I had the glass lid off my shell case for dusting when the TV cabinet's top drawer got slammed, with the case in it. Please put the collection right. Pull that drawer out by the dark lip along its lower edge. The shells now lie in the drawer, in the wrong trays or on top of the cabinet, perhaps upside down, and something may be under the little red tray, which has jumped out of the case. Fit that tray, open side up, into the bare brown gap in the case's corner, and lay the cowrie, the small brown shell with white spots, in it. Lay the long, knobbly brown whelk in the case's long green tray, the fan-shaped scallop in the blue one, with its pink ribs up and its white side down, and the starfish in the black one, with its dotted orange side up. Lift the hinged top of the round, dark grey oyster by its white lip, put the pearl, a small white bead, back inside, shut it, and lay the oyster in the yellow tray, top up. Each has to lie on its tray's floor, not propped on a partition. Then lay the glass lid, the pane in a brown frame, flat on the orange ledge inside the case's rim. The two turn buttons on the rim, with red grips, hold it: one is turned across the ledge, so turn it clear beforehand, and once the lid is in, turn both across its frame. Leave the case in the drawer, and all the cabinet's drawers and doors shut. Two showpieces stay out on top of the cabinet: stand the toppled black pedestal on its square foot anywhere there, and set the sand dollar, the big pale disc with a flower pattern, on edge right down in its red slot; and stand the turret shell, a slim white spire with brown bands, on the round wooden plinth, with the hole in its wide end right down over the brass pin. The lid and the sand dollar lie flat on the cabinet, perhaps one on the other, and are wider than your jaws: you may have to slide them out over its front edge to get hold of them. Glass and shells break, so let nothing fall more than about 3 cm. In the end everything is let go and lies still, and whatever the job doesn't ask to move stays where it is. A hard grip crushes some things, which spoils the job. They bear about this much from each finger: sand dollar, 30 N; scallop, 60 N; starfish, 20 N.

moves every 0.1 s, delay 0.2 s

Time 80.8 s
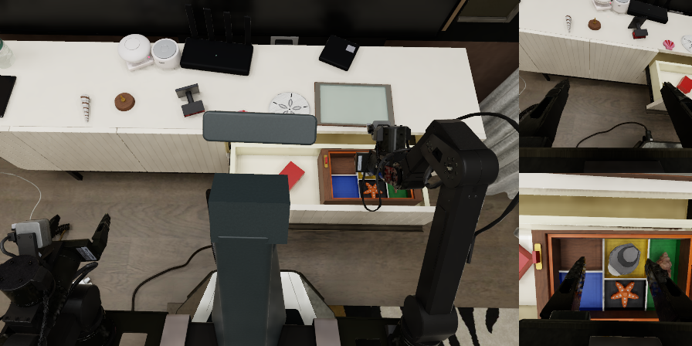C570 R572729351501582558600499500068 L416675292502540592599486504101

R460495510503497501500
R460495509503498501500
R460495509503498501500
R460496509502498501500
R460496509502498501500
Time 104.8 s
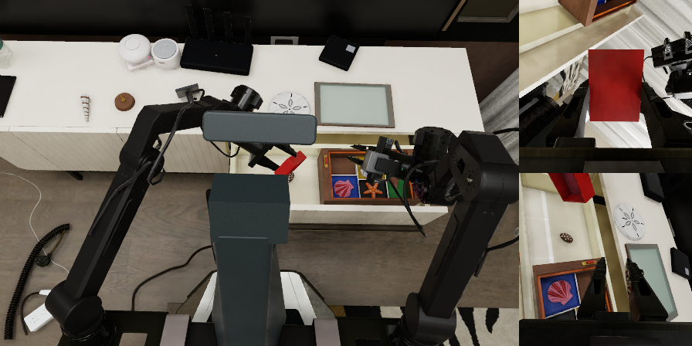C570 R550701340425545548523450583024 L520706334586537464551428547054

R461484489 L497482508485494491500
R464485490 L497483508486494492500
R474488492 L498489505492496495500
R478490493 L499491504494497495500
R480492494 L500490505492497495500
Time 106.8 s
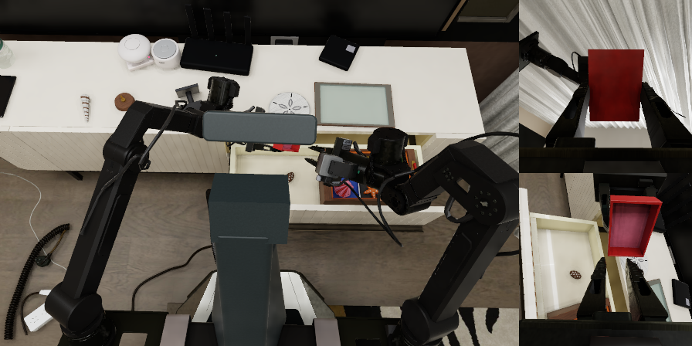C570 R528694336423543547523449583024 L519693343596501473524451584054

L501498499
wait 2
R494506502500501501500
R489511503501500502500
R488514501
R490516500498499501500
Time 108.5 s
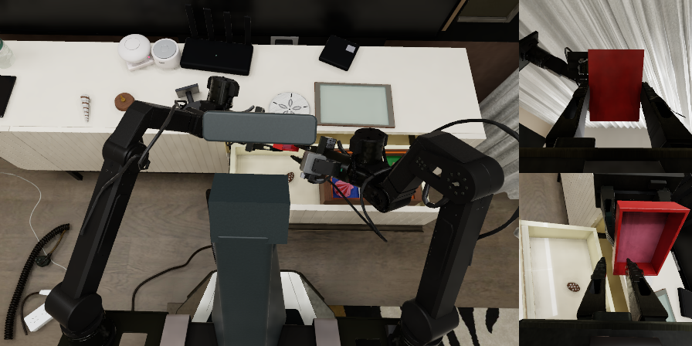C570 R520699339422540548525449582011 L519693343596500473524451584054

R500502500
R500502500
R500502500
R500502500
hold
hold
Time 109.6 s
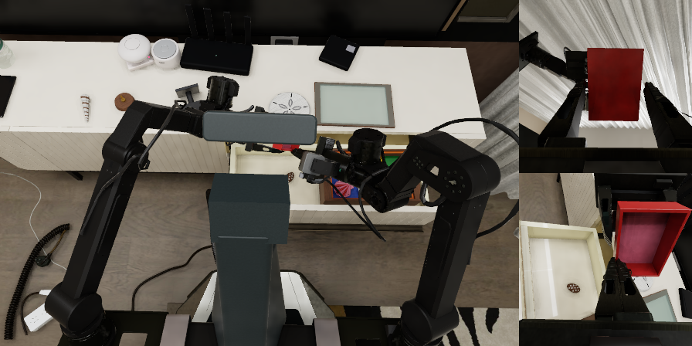C570 R520700339422540548525449582002 L518693343596500473523450584077

hold
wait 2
L489500503
L477500506
L470501509500499501506
L468503512501499502506
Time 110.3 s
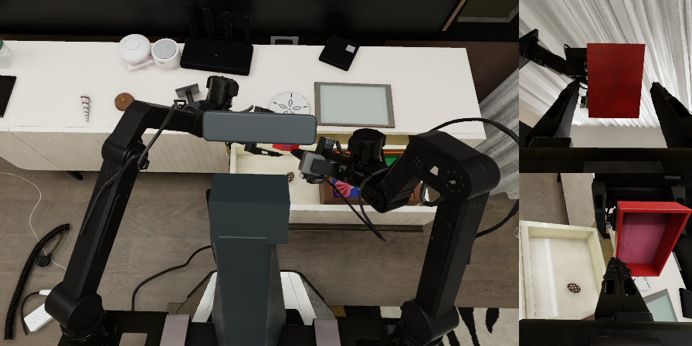C570 R520700339422540548525449582002 L514692344596499472524450583079

L475505511506498508500
L481507513510497514500
R511508500496500493499 L483505513511497516500
R523516502492500486499 L483503514512497515500
R530516505491501484499 L482505514512497515500
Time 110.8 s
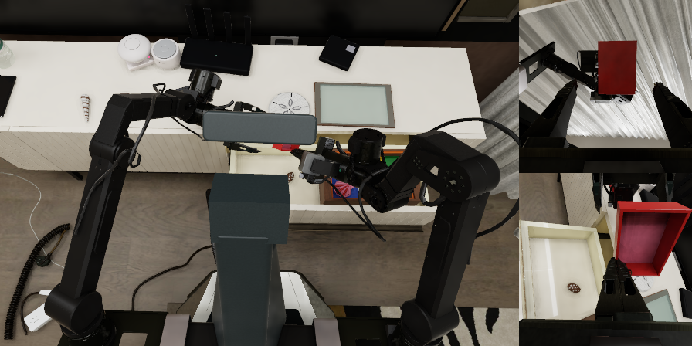C570 R520702338423544546522451584002 L505695348595517475531445578083

R531512509492502484499 L482506513512497516500
R531512509492502484499 L482506512512497516500
R531513507492501484499 L482505512513498515500
R531514507492501484499 L482505513513498515500
R531516507491502483499 L483506513512497516500
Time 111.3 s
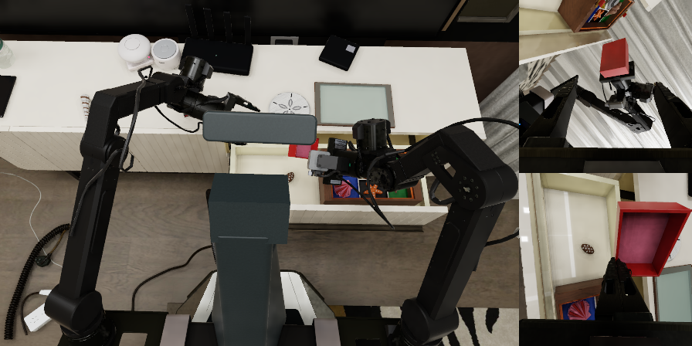C570 R535712339440572535509462592002 L497699353587547486544439566083

R530517507491502483499 L483505512513497516500
R529518506491501483499 L483505511513498515500
R529520504490500483499 L483506509512498515500
R529521504490501484499 L484507509512498515500
R530521504490501484499 L485506508512499515500
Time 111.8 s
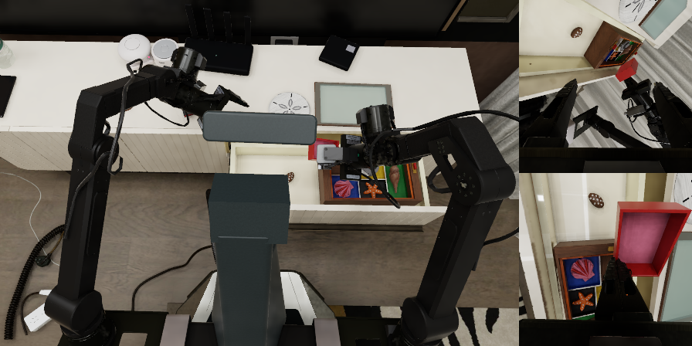C570 R550719340465591523501476597002 L488703360571571503558439554083

R530522503489501483499 L485506509512498516500
R529522503489501483499 L485507509511498516500
R528523502489500483499 L485506508511499515500
R522526501492500487499 L485507509512499515500
R515530501494500492499 L485507509512498516500
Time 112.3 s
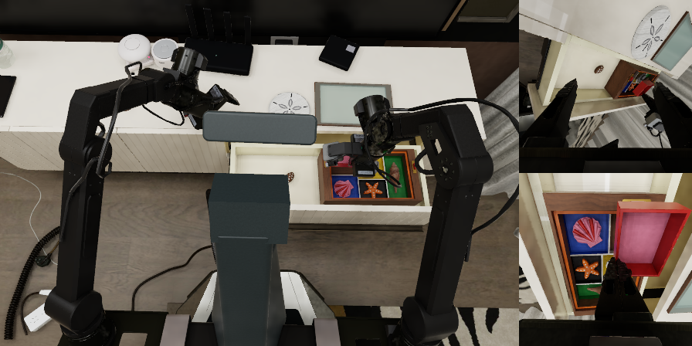C570 R564728341493600506498494600002 L480706366549584523572447544083

R508532499496500496499 L485507508512498516500
R504533498498501498499 L485507508511499515500
R502522498 L484507508511499515500
R502511497 L484507508512498516500
R502504498 L485507508511498516500
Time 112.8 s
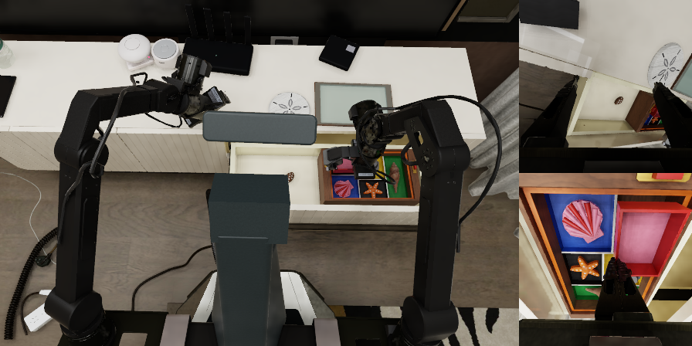C570 R568740342500600501498499600002 L471709371524587544584459536083

L486508507511499516500
L485508509512498516500
L485509507511498516500
L485511507510498516500
L485513506510498516500
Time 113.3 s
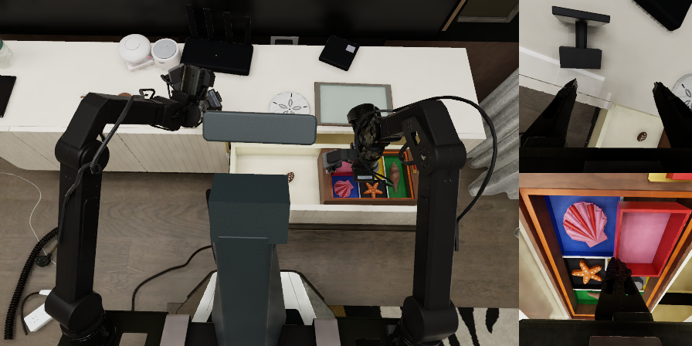C570 R568741341500600500499500600002 L463710378499576565592475531083

L486512506510499514500
L488511504508499512500
L489509504506498510500
L494507502503499506500
L494506501502499505500
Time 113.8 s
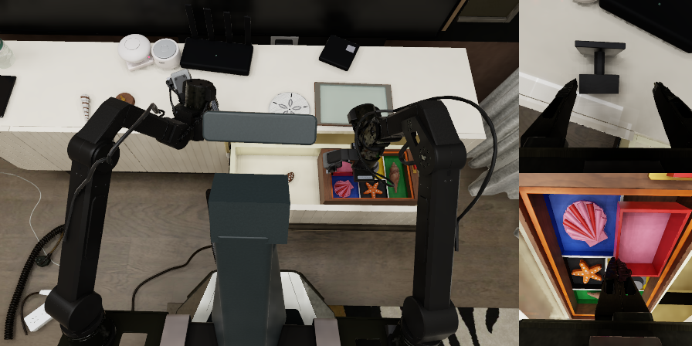C570 R568741341500600500499500600002 L458713381482561577595490530083

L492505502503499507500
L492506503504499507500
L491508503504499507500
L491508503504498507500
L492507501502498505500
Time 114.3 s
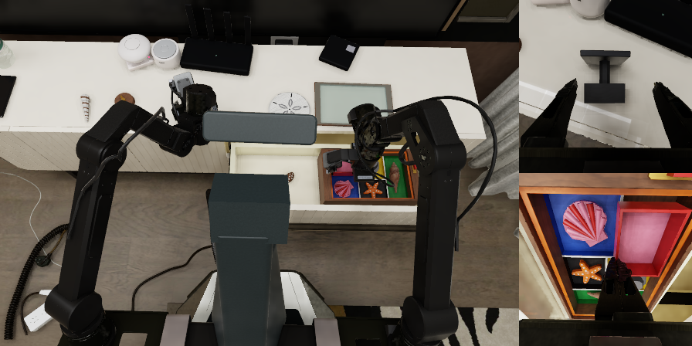C570 R568741341500600500499500600002 L456713383476553581595496530083

L496505499
L497503499
L497502500
L497502500
L497502500
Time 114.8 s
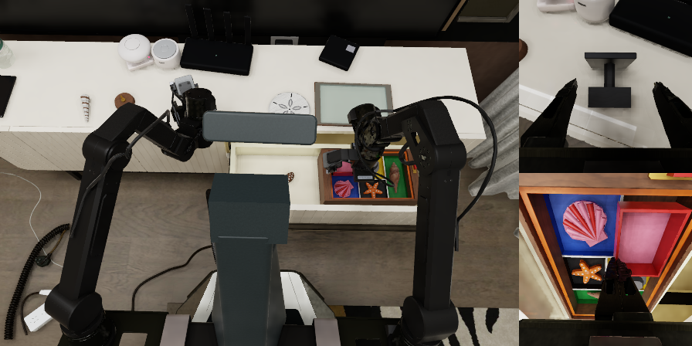C570 R568741341500600500499500600002 L455715384473551582595499532083

L497503500
L498502500
hold
hold
hold
R497501503
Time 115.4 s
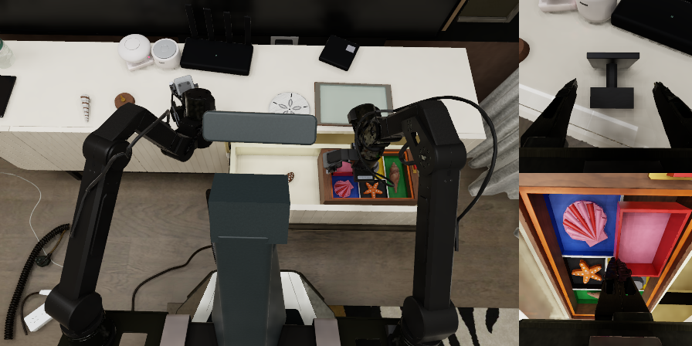C570 R568741341501600500499500600002 L454715384473551582595499532083

R495502505501500501499
R494504506
R494507505
R496509503
R497509501
R497508500
R498511500
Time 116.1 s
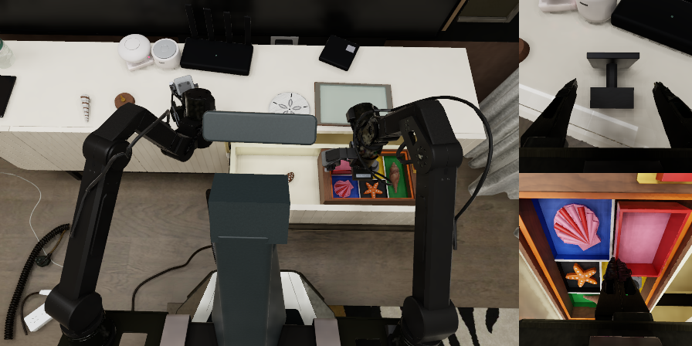C570 R568743343500600501499499600002 L454715384473551582595499532083

R498513500
R497515500
R497514501
R497513501
R497512500
R498511500
R498511501
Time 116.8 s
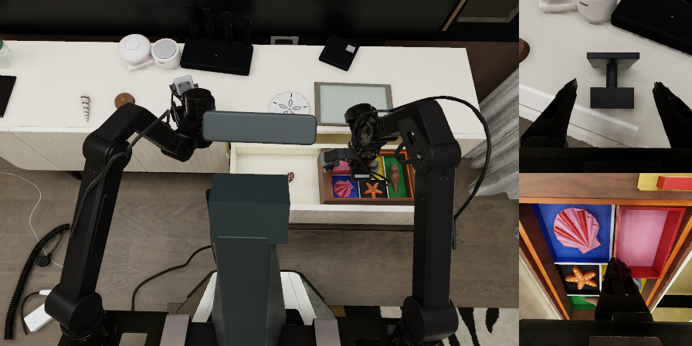C570 R567743343500600501498499600002 L454715384473551582595499532083

R498511501
R498511500
R498512500
R498511501
R498506500500500506499
R499502500499500510499
R500497500499500512499
R501493500499500512499
R498495500500501507499
R496498499
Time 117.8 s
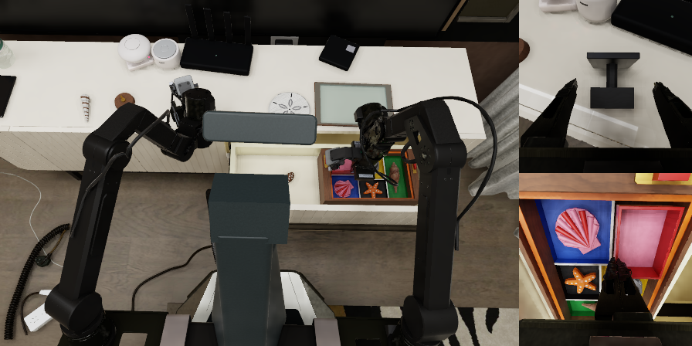C570 R567743343485599500498499600002 L454715384473551582595499532083

R496501500
R497504501
R498506501
R498507502
R499510501
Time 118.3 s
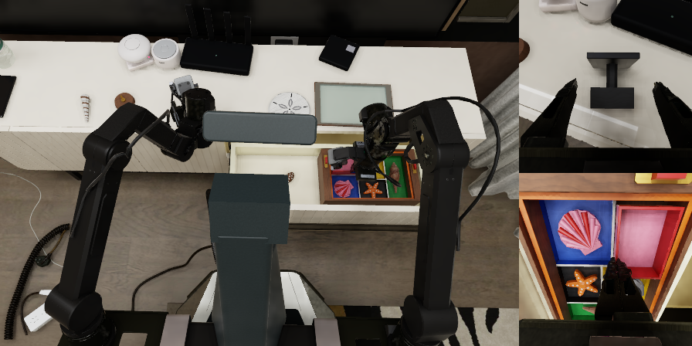C570 R567743343484599500499499600002 L454715384473551582595499532083

R499512501
R498511501
R498510501
R498510501
R498510501
